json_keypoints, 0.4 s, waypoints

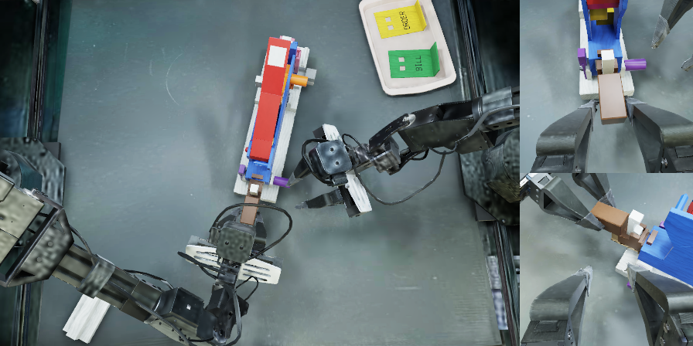R -42 -55 89, -27 77 -57, 95 31 -3, 31. L -73 28 68, 84 -26 -48, -29 -96 1, 23. Camera -199 8 874, 24 0 -97, -4 -100 -1
{"right": {"points": [-10.1, -148.3, 157.5, -66.7, -63.3, 89.4, -17.8, -47.6, 87.8]}, "left": {"points": [-173.4, 59.3, 125.0, -79.0, 7.2, 67.9, -66.4, 48.7, 67.5]}}

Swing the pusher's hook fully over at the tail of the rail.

{"right": {"points": [-10.3, -150.4, 159.5, -64.9, -64.6, 91.4, -19.8, -50.3, 89.8]}, "left": {"points": [-171.1, 58.6, 128.3, -72.9, 18.6, 71.3, -67.3, 37.8, 70.9]}}
